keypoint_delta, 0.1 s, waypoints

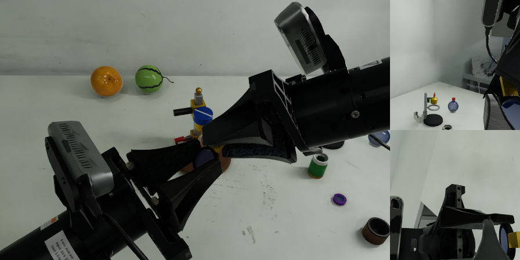R 32 232 242, -84 52 17, 55 77 32, 33. L 8 246 224, 81 -16 57, 57 -6 -82, 29. Camera 527, 1 67 74, 100 -1 0

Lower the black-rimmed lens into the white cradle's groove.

R500500500518525511483475490 L500499500484503523516499476
